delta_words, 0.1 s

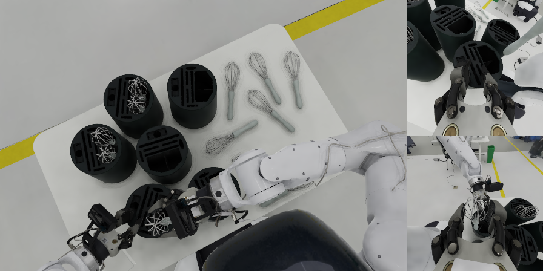R -101 812 -23, -88 27 -40, -41 0 91, 50. L -181 988 -13, 63 46 63, 77 -23 -60, 21. Camera 1227, 0 98 21, 100 0 0

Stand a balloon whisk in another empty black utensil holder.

R left 8 near 8 tipaway 1 tipleft 2 close 42 L down 4 near 1 tipnear 1 open 1
